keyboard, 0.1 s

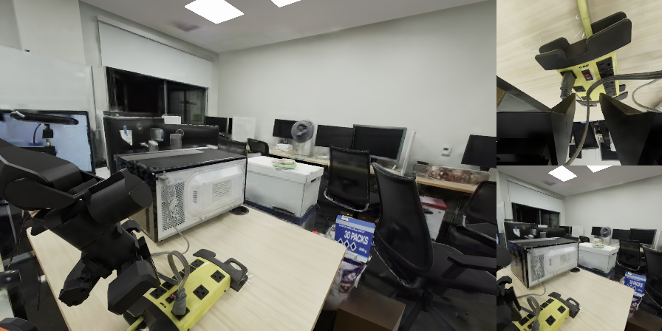R -163 314 324, 45 84 31, -57 1 82, 30. Camera 431, 2 24 97, 100 -7 0

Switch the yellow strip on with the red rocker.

> a4 r11 s5 z30
